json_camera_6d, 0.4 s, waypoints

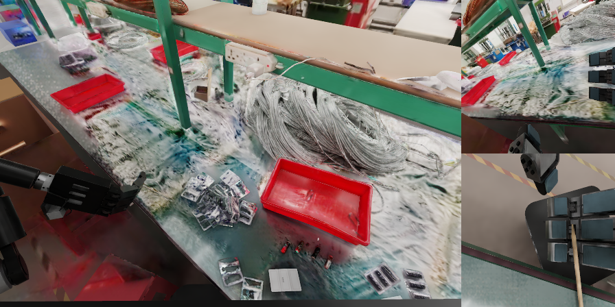R 262 712 413, 26 82 52, 49 35 -80, 9, tips -112 -72 125, -88 -85 117, -64 -102 117, -43 -121 111. L -417 96 707, -30 -39 87, 95 -20 24, 114, tips -111 41 144, -161 174 130, -136 197 129, -109 215 122. Base. Camera 768, -1 -69 -72
{"right": {"position": [0.262, 0.712, 0.413], "rotation": [0.833, -0.460, 0.307, 0.488, 0.349, -0.800], "gripper": 0.009, "thumb": [-0.112, -0.072, 0.125], "index": [-0.088, -0.085, 0.117], "middle": [-0.064, -0.102, 0.117], "ring": [-0.043, -0.121, 0.111]}, "left": {"position": [-0.417, 0.096, 0.707], "rotation": [-0.075, -0.897, -0.435, 0.949, -0.198, 0.244], "gripper": 0.114, "thumb": [-0.111, 0.041, 0.144], "index": [-0.161, 0.174, 0.130], "middle": [-0.136, 0.197, 0.129], "ring": [-0.109, 0.215, 0.122]}, "base": [0.000, 0.000, 0.000]}

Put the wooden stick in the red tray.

{"right": {"position": [0.263, 0.691, 0.391], "rotation": [0.814, -0.466, 0.346, 0.521, 0.324, -0.790], "gripper": 0.008, "thumb": [-0.112, -0.072, 0.125], "index": [-0.088, -0.085, 0.117], "middle": [-0.064, -0.102, 0.117], "ring": [-0.043, -0.121, 0.111]}, "left": {"position": [-0.417, 0.096, 0.707], "rotation": [-0.075, -0.898, -0.434, 0.949, -0.197, 0.244], "gripper": 0.114, "thumb": [-0.112, 0.041, 0.144], "index": [-0.161, 0.174, 0.130], "middle": [-0.135, 0.196, 0.130], "ring": [-0.109, 0.215, 0.122]}, "base": [0.000, 0.000, 0.000]}
